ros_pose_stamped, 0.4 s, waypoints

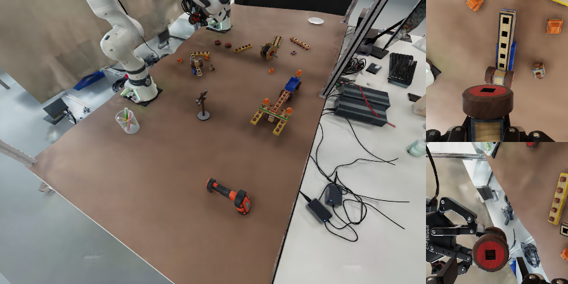R 147 -85 330, -71 49 -50, 35 -36 -86, 68. L 85 -49 290, 26 -49 -83, 62 74 -25, 32. Camera 821 -1087 765, -29 48 -83, 87 49 -2
right_pose: {position: {x: 0.1465, y: -0.0851, z: 0.3305}, orientation: {x: -0.785, y: -0.365, z: 0.254, w: 0.430}}
right_gripper: {position: 0.0676}
left_pose: {position: {x: 0.0853, y: -0.0492, z: 0.2899}, orientation: {x: 0.295, y: 0.910, z: -0.205, w: 0.207}}
left_gripper: {position: 0.0319}

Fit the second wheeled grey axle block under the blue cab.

right_pose: {position: {x: 0.1545, y: -0.0936, z: 0.3377}, orientation: {x: -0.787, y: -0.372, z: 0.257, w: 0.421}}
right_gripper: {position: 0.0674}
left_pose: {position: {x: 0.0818, y: -0.0486, z: 0.2881}, orientation: {x: 0.293, y: 0.910, z: -0.210, w: 0.207}}
left_gripper: {position: 0.0000}
